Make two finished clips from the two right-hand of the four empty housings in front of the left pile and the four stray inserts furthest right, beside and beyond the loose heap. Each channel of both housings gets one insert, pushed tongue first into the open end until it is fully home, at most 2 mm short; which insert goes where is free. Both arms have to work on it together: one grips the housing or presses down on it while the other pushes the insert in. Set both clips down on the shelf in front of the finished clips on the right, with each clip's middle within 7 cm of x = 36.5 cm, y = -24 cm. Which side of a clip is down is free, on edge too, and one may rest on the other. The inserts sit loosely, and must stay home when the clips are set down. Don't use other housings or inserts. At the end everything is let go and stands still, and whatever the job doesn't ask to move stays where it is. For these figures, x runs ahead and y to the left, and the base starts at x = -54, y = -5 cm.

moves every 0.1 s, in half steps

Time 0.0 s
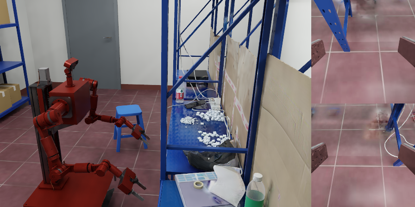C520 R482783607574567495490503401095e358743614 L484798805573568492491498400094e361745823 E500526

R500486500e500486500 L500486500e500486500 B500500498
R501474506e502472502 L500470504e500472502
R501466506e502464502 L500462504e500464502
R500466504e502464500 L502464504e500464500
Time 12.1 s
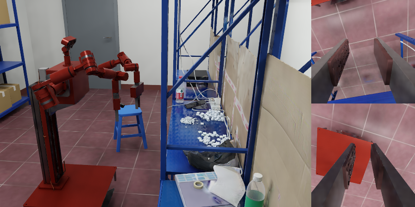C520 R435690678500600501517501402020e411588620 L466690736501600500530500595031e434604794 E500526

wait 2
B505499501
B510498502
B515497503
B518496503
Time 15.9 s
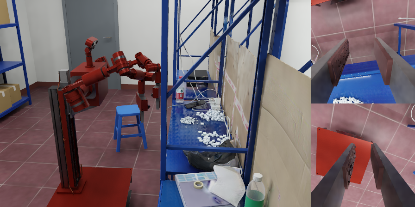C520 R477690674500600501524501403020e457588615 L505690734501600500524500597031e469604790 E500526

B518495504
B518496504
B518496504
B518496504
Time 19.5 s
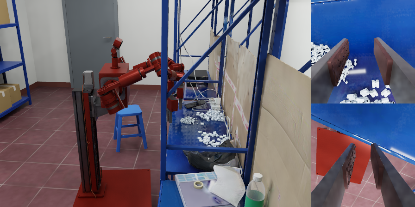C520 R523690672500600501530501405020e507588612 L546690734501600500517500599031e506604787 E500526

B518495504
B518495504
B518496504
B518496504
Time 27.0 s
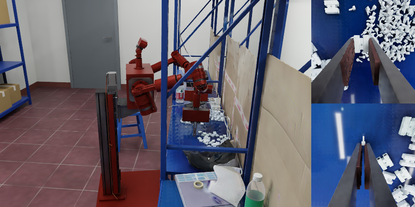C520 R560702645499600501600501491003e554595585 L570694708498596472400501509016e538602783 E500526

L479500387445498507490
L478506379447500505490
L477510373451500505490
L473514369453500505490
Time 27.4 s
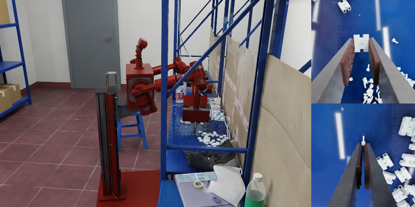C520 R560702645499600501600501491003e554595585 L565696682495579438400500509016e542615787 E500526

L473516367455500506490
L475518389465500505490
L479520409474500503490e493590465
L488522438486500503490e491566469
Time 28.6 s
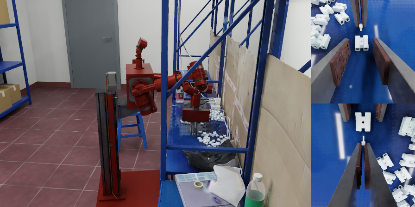C520 R560702645499600501600501491003e554595585 L561702655493561421400500509028e541638776 E500526

hold
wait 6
R502500500 L500500498
R502502500 L500498496
R502504500 L501498494
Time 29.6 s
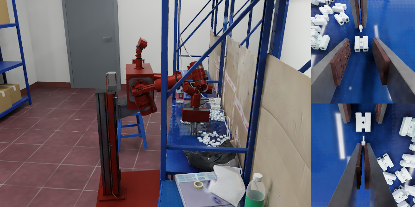C520 R560702645498600501600502490003e554595585 L561702655493561421400500509027e541638775 E500526

R504504500 L499498492
R504504500 L499498492
R504506500 L501498494
R504504500500498500499
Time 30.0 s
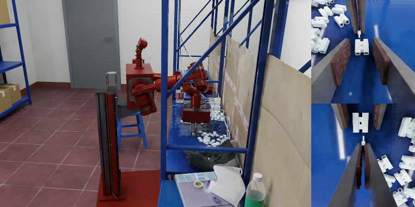C520 R561703645498600501600502491003e554596585 L561702654493561421400500509027e541638774 E500526

R502502498
R502502500 L500500500500500500482
L500500500500500500482
L500500500500500500493
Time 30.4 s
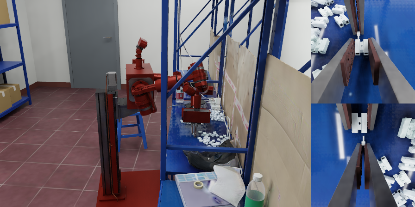C520 R561704645498600501600502491003e554597585 L561702653493561421400500509016e541638774 E500526

L500500500500500500494
L500498500500500500494
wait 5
R500500502
R502500504
R501500508
R501500512
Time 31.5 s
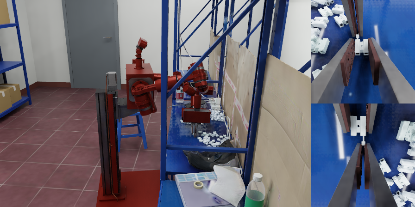C520 R561704646499600501600501492003e555597586 L561702653493561421400500509016e541638774 E500526

R501500514
R501498514
R501498508
R502498504
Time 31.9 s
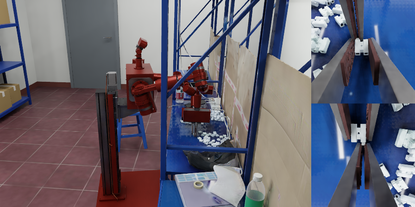C520 R562704648499600500600501492003e555597588 L561702654493561421400500508016e541638774 E500526

hold
hold
R500500502500500500514
R500500502500500500507
hold
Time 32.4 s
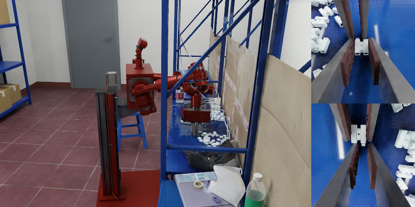C520 R562704648499600500600501492010e555597588 L561702654493561421400500508016e541638774 E500526

hold
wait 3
R499500494
R499498490
R499498490
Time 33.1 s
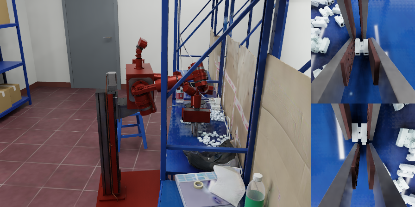C520 R561704647498600501600502491009e555597587 L561702654493561421400500508016e541638774 E500526

R499500490
R495502493
R488502499
R493502509
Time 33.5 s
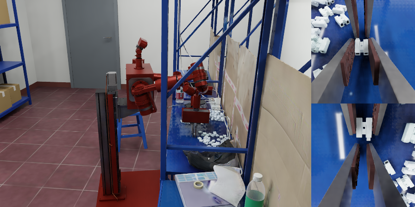C520 R560704646498600501600502491009e555597587 L561702654493561421400500508016e541638774 E500526

R500500516
R501500514
R501500512
R501498506
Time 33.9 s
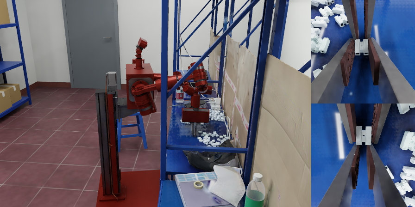C520 R560704648499600500600501492009e555597589 L561702654493561421400500508016e541638774 E500526

R500498502
R497500488
R497500474
R498498482
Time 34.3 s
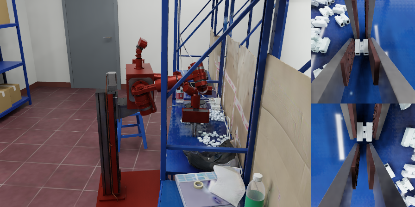C520 R560704647499600501600501491009e555597587 L561702654493561421400500508016e541638774 E500526

R501498494
hold
hold
L500500500500500500514
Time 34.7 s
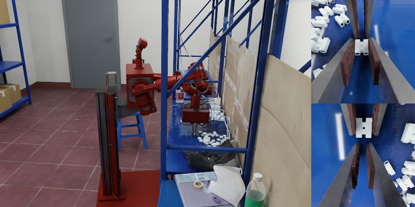C520 R560704646499600501600501491009e555597586 L561702654493561421400500508020e541638774 E500526

L500500500500500500512
hold
hold
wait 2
L501494508
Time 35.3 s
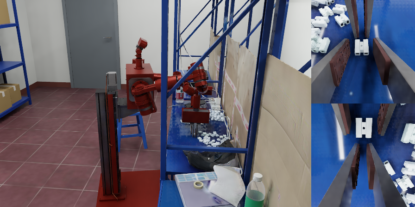C520 R560704646499600501600501491009e555597586 L560702654493561421400500509028e541637775 E500526

L502486518
L507478549508498499500
L513474574514498497500
R500490500 L522476601526500497500
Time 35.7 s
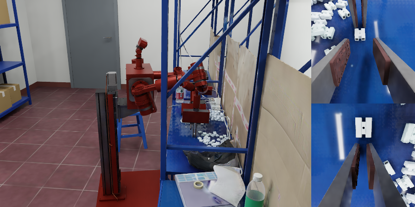C520 R560704646499600501600501491009e554596586 L561698665493567426400499509028e542628782 E500526

R500478498 L524482621537500496500
R504472519500516500500 L527482629541500494500
R510468539500532498500 L527482631541500496500e493432533
R516478576500554498506 L523486631541500496500e491442529
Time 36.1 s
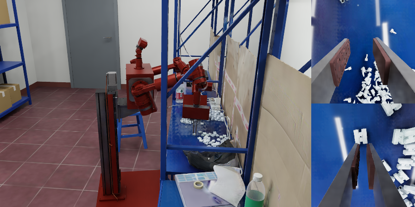C520 R562699652500600501596501473010e554594592 L566695692495586449400499509028e542612789 E500526

R524490605500572500506 L521492633543500494500
R523496617500578500500 L517496632543500494500
R522498619500578500500 L515498634543500496500
R522498619500578502500 L513498632541500496500
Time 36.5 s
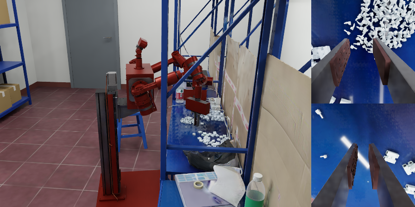C520 R568697676500600501564501424014e554595614 L569695721498598479400500509028e539601792 E500526

R520500619500578502500 L514496626541500496500
R516508598500564500500 L511498596530500497500
R510514577500550500500 L508498563520500498500
R506516543500528500500 L503498530510500499500
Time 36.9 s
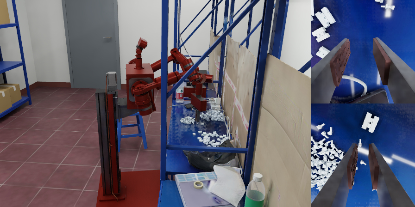C520 R571699695500600501526501403014e552602633 L571695738499600498400499509028e537597793 E500526

R498518516500508500500e505532513 L501498508
R500510502e508524499
hold
hold
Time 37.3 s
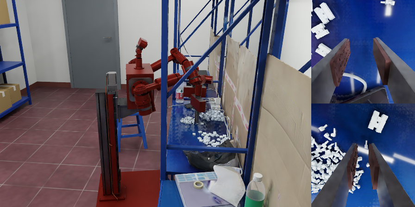C520 R571701697500600501524501403014e552605634 L571695739499600499400499509028e537596793 E500526

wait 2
R500502498500506502500
R501506494500510502500
R500512496500506500500
R500514498
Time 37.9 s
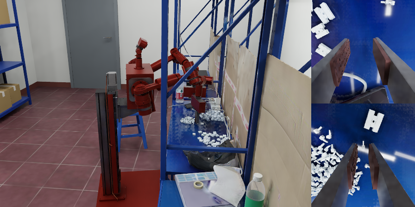C520 R571702696499600501519501402014e553606634 L571695739499600499400499509028e537596793 E500526

R500514498
R500512500e509522495
R500506500e507520495
hold
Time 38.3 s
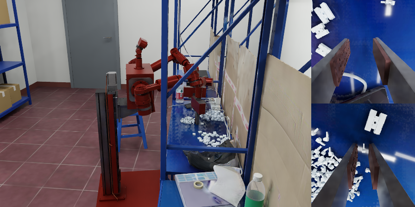C520 R571704696500600501520501402014e554609633 L571695739499600499400499509028e537596793 E500526

hold
hold
R500500500500500500487
R500500500500500500487
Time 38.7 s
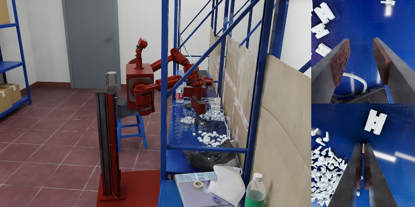C520 R571704696500600501519501402003e554609633 L571695739499600499400499509028e537596793 E500526

hold
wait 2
R500490500
R500482500
R496476481500488500499 L498500476492500499500
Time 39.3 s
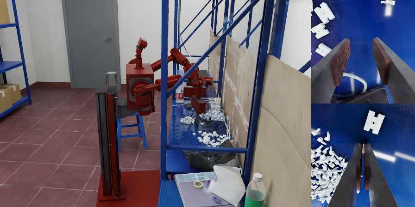C520 R571702695500600501521501402003e554608631 L571695738500600498400500509028e537597793 E500526

R492472463500476500499 L495500453484500500500
R487480430500454500499 L491500413472500503500
R480490405500436500499e522482400 L488500380461500504500
R479496393500432500499e518486389 L488498368457500504500
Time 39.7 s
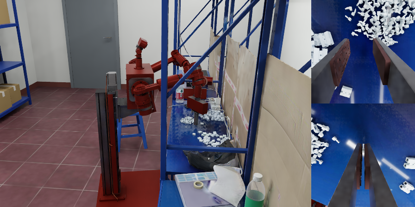C520 R567699682499600501551501414003e557603618 L570694722499598479400501509028e538600793 E500526

R479498393500430498499 L488498368457500506500
R479498391500430498499 L486502366457500506500
R479498389500430500499 L482504365457500506500
R479500393500430500499 L478506365455500505500
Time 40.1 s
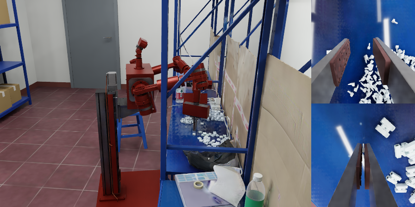C520 R561699656499600500591501460003e557600594 L567694690496584446400500508028e541614790 E500526

R479500397500432500499 L476508367455500505500
R485506430500452500499 L475512373459500504500
R492514461500470500499 L476512379461500504500
R495516489500484500499 L480518405474500503500
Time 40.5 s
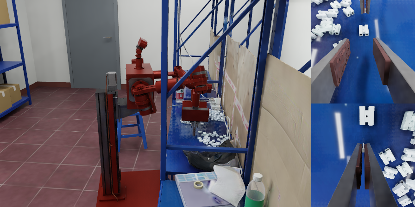C520 R559701643499600500600501491003e555601581 L562697664493565424400500509028e543630783 E500526

R500514504 L485526430486500503500
R501506506 L492520457494500501500
L492516475
L499508490e497516492
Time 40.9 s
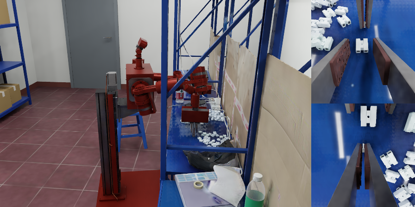C520 R558702644499600500600501492003e555602581 L561701655493561421400500509028e541637777 E500526

Le498512500
hold
hold
hold
R500502502 L500500498
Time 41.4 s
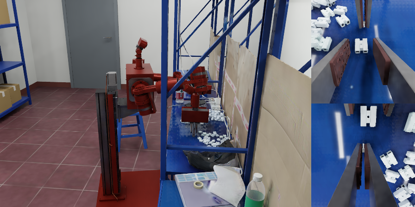C520 R558702644499600500600501492003e555602581 L561701655493561421400500509028e541639776 E500526

R499504506 L500502496
R501506510 L499504494
R501508514 L499504492500498500500
R501508512 L501504494
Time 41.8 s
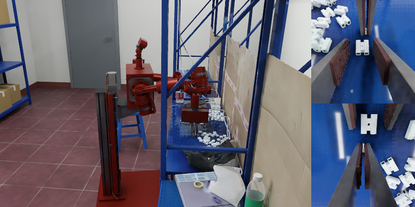C520 R558703646499600500600501492003e556602583 L561702654494561421400500508028e541639775 E500526

R501506508 L500502496
R500502504
hold
R500500500500500500514 L502500500500498500481
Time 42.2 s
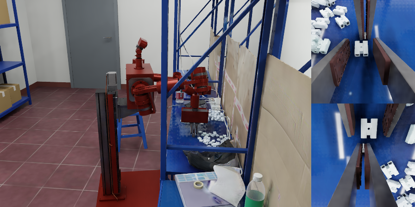C520 R559704647499600500600501492006e556603584 L561702654494561421400500507022e541639775 E500526

R500500500500500500511 L502500500500498500481
L500500500500500500493
L500498500500500500494
L500498500500500500494
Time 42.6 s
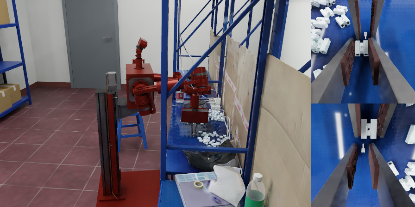C520 R559704647499600500600501492014e556603584 L561702653494561421400500507016e541639775 E500526

L500500500500500500494
R501498494
R499498490
R499500490
R501500492
R501500494
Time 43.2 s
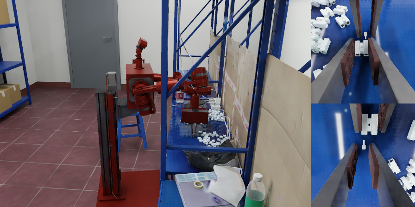C520 R558704646499600501600501491014e556603583 L561702653494561421400500507016e541639775 E500526

hold
hold
hold
R500498496
R501498494
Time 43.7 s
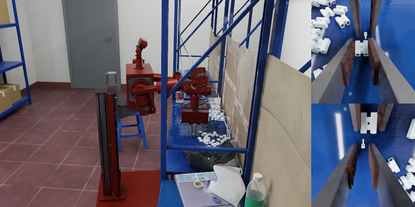C520 R559704645499600501600501491014e556603582 L561702653494561421400500507016e541639775 E500526

R500500496
hold
hold
hold
R498500500500500500487
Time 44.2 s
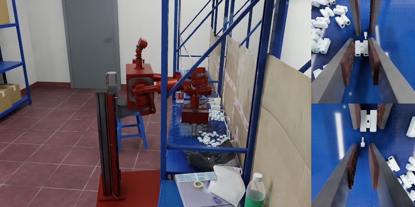C520 R559704645499600501600501492008e556603582 L561702653494561421400500507016e541639775 E500526

R498500500500500500487
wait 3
R500496500
R500494502
R500494504
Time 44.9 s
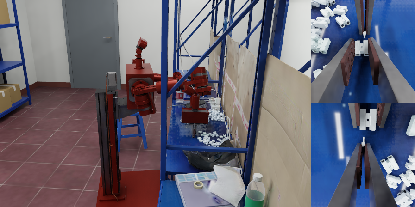C520 R559704644499600501600501492003e556603582 L561702653494561421400500507016e541639775 E500526

R500494504
R502498504
R502500504
R500502504
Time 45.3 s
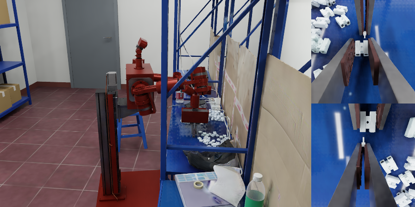C520 R559704645499600501600501492003e556602582 L561702653494561421400500507016e541639775 E500526

hold
hold
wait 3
R502500504
R501500506
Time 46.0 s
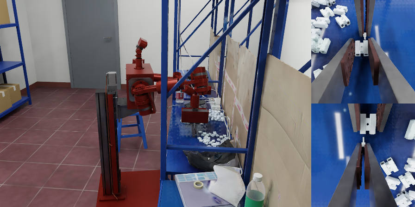C520 R559704646499600501600501492003e556603583 L561702653494561421400500507016e541639775 E500526

R501500510
R501500512
R501500514
R501500514
